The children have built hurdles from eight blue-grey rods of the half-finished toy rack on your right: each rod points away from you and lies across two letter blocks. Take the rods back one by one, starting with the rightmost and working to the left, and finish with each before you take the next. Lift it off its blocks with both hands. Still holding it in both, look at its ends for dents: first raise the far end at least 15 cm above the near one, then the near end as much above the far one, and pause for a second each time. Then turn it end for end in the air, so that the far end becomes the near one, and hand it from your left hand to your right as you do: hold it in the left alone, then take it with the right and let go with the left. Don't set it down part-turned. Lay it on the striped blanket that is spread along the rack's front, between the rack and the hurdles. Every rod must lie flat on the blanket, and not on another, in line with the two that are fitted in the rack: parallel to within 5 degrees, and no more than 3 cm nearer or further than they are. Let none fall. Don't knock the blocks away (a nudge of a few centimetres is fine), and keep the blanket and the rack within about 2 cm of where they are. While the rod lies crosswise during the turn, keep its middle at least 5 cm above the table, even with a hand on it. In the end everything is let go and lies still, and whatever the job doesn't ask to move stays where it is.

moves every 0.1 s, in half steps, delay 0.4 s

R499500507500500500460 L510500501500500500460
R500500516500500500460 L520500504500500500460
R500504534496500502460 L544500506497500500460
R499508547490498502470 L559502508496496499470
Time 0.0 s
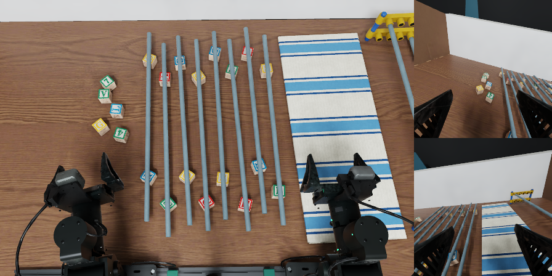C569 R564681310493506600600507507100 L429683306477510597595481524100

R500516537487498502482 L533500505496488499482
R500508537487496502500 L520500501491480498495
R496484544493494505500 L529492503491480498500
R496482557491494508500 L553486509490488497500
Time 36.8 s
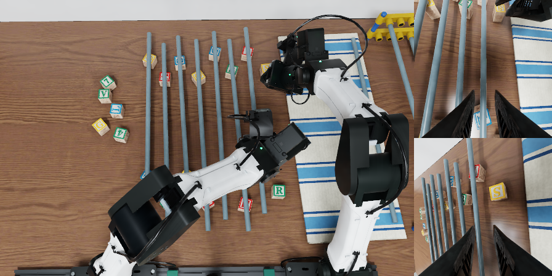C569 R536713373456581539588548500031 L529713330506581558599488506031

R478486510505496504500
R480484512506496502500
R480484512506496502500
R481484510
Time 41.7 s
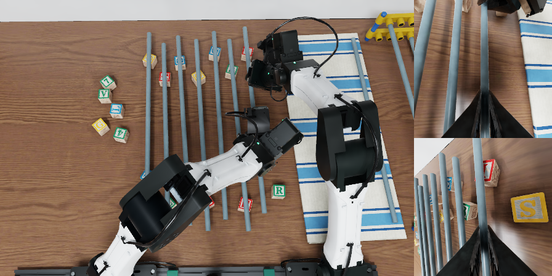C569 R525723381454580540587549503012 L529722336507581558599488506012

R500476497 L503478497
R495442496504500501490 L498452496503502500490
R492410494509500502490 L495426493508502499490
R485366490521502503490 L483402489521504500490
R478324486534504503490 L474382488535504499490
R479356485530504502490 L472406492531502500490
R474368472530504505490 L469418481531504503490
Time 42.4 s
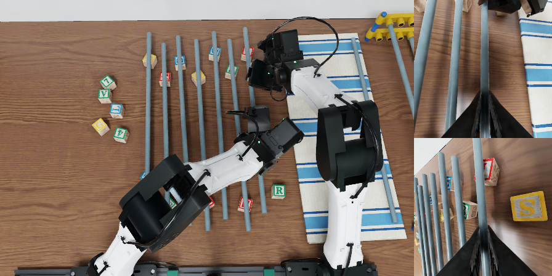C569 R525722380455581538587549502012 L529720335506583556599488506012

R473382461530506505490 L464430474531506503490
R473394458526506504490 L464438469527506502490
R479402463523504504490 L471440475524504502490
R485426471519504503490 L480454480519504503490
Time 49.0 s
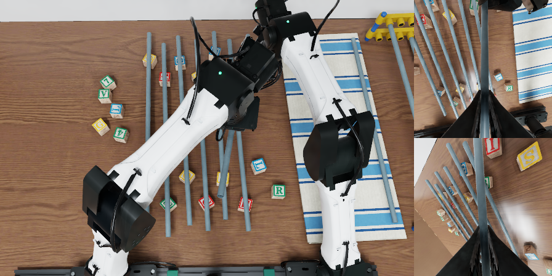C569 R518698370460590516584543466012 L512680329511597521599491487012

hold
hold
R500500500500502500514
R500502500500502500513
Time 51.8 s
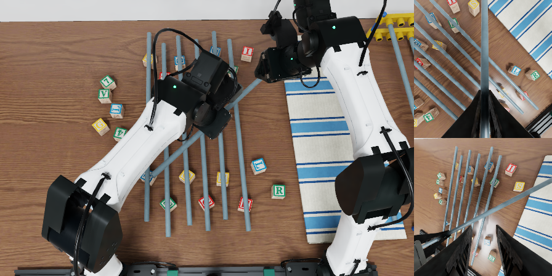C569 R529677356456587523585532541040 L500690334530592526571496430012

R521498463529458488500 L488498514516558485490
R520502464529458488500 L491506516513558485490
R516506463529456488500 L495510525510558485490
R513508464530456489500 L498500530511558483490
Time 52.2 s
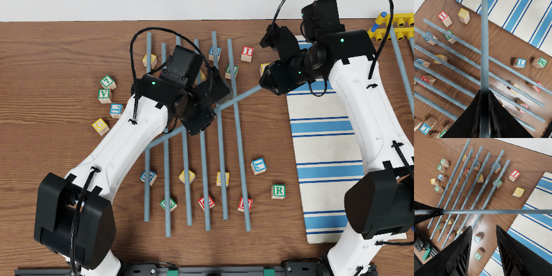C569 R531677352455585525575521562040 L496691338542588524550499414012

R509510465530454489500 L501488535516558485490
R506512468532454488500 L504484535516556485490
R501516472530454486500 L505484534515554486490
R498520472530454486500 L504486535515550486490
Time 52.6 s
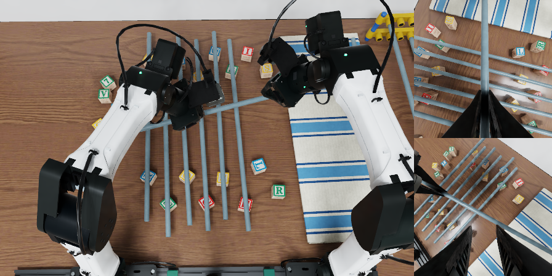C569 R531679348453584527560508580040 L493695340550586512525499403012

R492524475529454488500 L505486534516544487490
R487528476529452488500 L504486532515540486490
R478532479521464491500 L505486522510526488490
R476534482511478493500 L504486517509514489490
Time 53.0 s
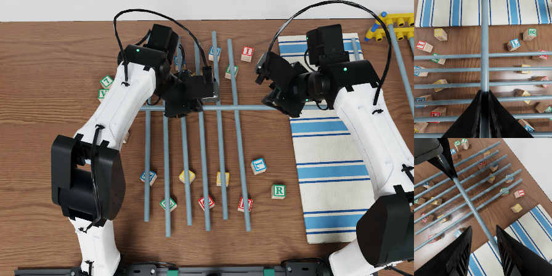C569 R530682345451582529540492591040 L493696344554584499497501400012

R479532485505490497500 L501484508505506491490
R485532487 L500484506501502490490
R493532486 L500486506501498490490
R496530489495500496500 L500488506498496490490
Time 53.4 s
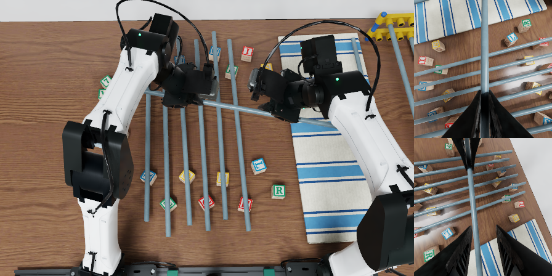C569 R527687344448580530522479595040 L493696348555584495481507402012

R499532492494502495500 L499490504498496493490
R501536493494504495500 L500492503
R501540493491504495500 L503496503
R502546491490504494500
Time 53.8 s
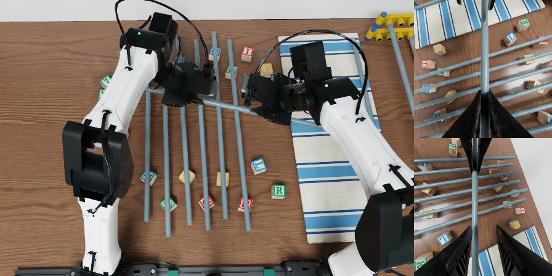C569 R523689344446579531519476595040 L493695348556582495479508403012

R506540492491506495500
R508534491491506495500
R511532491491506495500
R511530491492506494500
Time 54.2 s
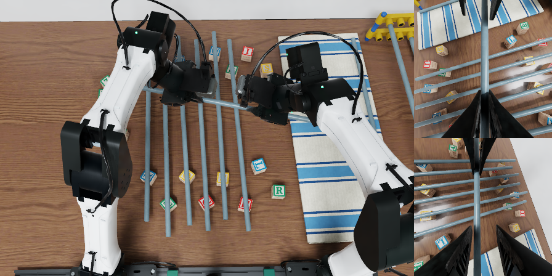C569 R521690345446578531517475595040 L493694349558581495480508402012

R511530491492506494500
R512530489491506495500
R509524492494506495500
R508514497495504496500
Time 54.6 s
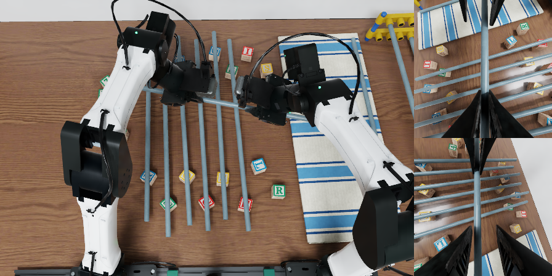C569 R521690345446578531517475595040 L493694349558581495480508402012

R506506500
hold
hold
hold
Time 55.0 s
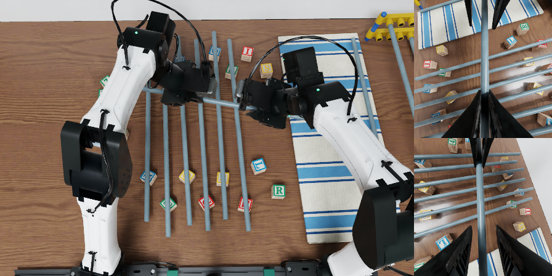C569 R522694344448580529519477596040 L493694349558581495481508402012

hold
R500500500500500500460
R500500500500500500460
R500498500500500500486
R500498503500500500489
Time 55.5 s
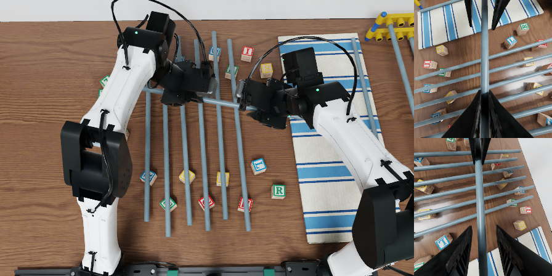C569 R522694344449581529519477595040 L493694349558581495481508402012

R500498503500500500489
R500498503502500501489
hold
hold
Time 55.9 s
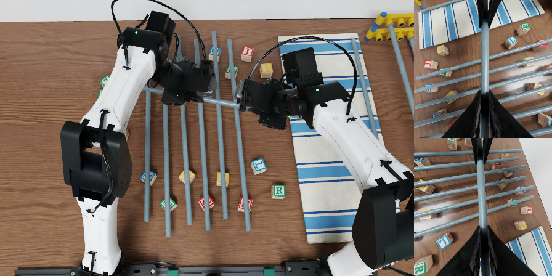C569 R522694344449581529519478596012 L494694349558581495481508402012

L498500499500502500514
L498500499500502500513
L500500500500502500510
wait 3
L494494500500500500516
L489484501500500500516
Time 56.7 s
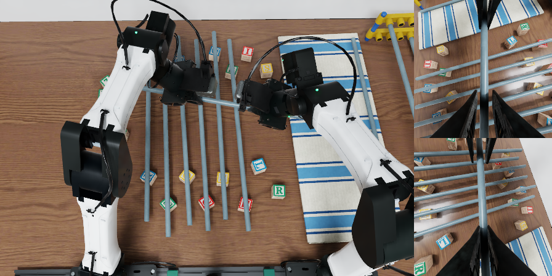C569 R522695344449581529519478596012 L494694349558581495481508402023

R501498498 L477464499498492499508
R504498498500502500490 L469448500500484497500
R522498495499510502490 L471438491498470496500
R539498494497518503490 L477422483500458494500
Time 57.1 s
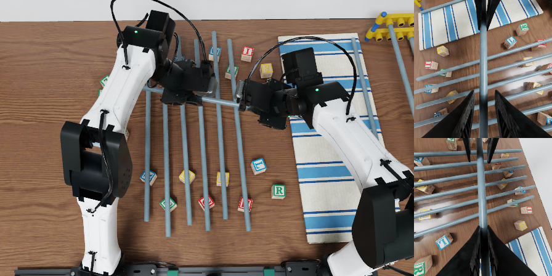C569 R522694344449581529519478596012 L493693348558581494480508402039

R562494492496528505490 L490416465498450493500
R573482494500534506490 L497428458494444495500
R582474496500538506490 L504454449487440494500
R587476493499542507490 L510474445483440496500
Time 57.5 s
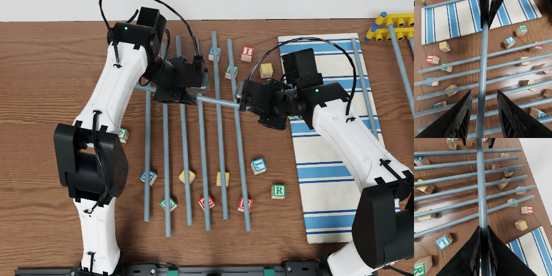C569 R524697343449581529522480596012 L489688348559581499490507401039

R593482493498544506490 L519488440481442494500
R594484491498546506490 L527494441483442496500
R569484496499534504490 L518498455484454497500
R568484495499534504490 L516504456486454498500
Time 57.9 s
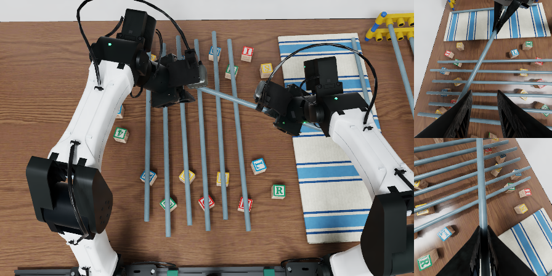C569 R536696342453581536540483590012 L489679344560578516516508402039

R575486493499538504490 L519512459489452498500
R570486492500534503490 L517512459490458499500
R575484493500536503490 L518512460490454497492
R580486492499538504490 L518516463491450498492
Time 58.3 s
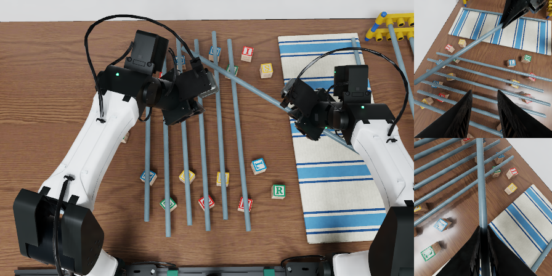C569 R549696342458581542557487581012 L493678338558578526537503407039

R570486492500534503490 L516518463491456498495
R573492491499536502490 L516520466491454498500
R577496490497538503490 L515524470494450498500
R570498492499534502490 L512524471494456498500
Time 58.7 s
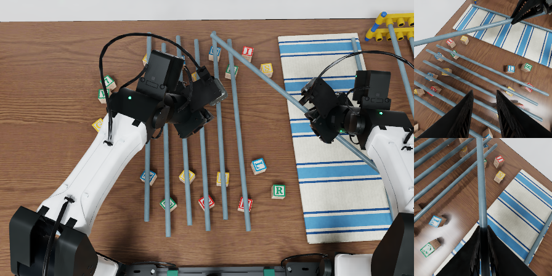C569 R561696341465581548572491569012 L499681332553578533553500415032

R573506491499534502490 L509528474494454498500
R574514490499536504490 L511528478497450497500
R570514489497534503490 L510526477497454497500
R569526488495534503490 L508528478497450497500
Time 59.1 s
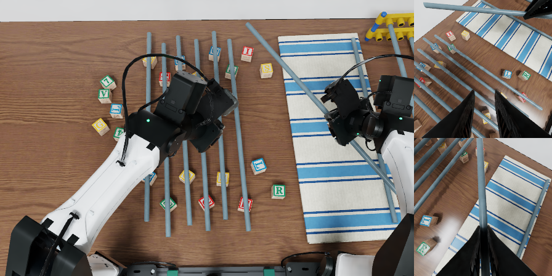C569 R573697340473581551584494554012 L504685327548579539567496425031

R570536489495534503490 L509534484498446496500
R563538488495530503490 L506532487498452499500
R563550485490532505490 L503546487496450499500
R564554486490532505490 L503556490496446499500
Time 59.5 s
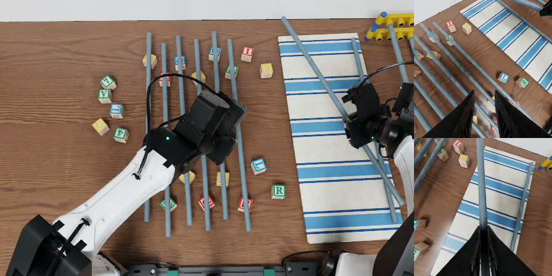C569 R583699339480581556592495540012 L509690324541579545578494438031

R556548487492528503490 L501552490496454499500
R553556485492528503490 L499556492496450499500
R551558486492526503490 L501554496498446499500
R544550485492522503490 L500546494498454499500
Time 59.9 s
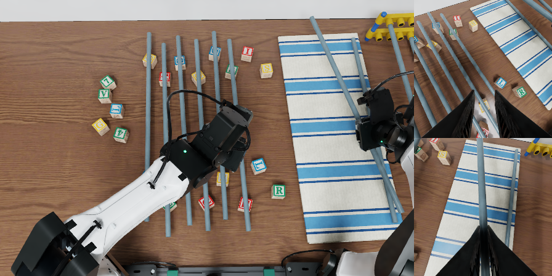C569 R593705339487581558597498525012 L513694322534579551589491455031

R533552483492518503490 L498540499500454497500
R523548488496514502490 L500528506504454495500
R519550490494510500490 L506526505504456495500
R513538488493508502490 L505510507507466495500
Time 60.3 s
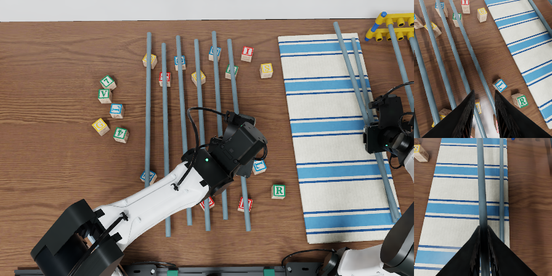C569 R601713337492582557599500513012 L516703319523582553596490473031

R510532488494506500490 L501502508507470495500
R511526491497506500490 L501502508508472497500
R508530491496506499490 L503506505507474498500
R506530490494504500490 L502508504507476498500
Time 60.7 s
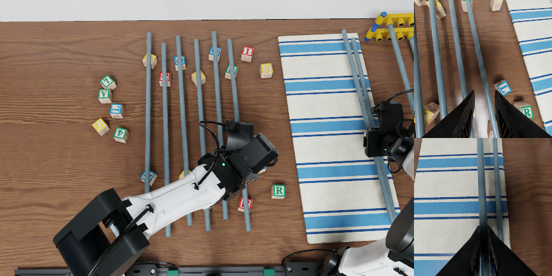C569 R603720337494583556600501509012 L517710319514583554599489490031

R506524490496504499490 L499500504507480498500
R506522490 L500500506507482498500
R506524490 L502500504508486499500
R506526490494504500490 L502504504507488501500
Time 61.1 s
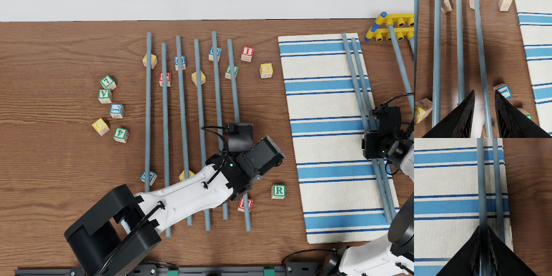C569 R604723337494582556600501508012 L517712319510583555599488500031

R505522488494504500490 L500500503507490501500
R505514491 L502494504508492499500
R506508492 L502490504508492499500
R506508492 L502490504508494499500
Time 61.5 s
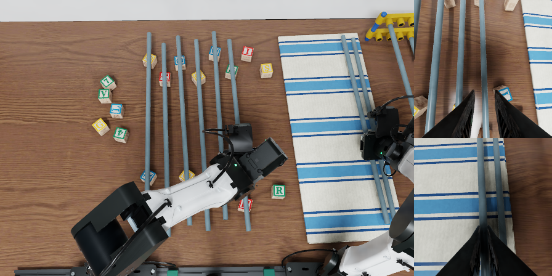C569 R604725337494582557600501508012 L518714320508583555599488505031

R506508492 L500490506508494499500
R506508492 L499492504509494502500
R505506494 L500492503507496501500
R507504495 L500494503506496500500
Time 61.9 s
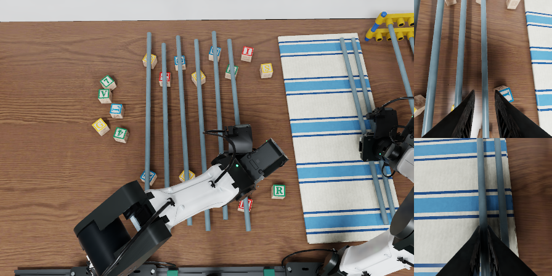C569 R604726337494583556600502508012 L518714320507583555599488506031

R504502495 L500496503
R501502498
hold
hold
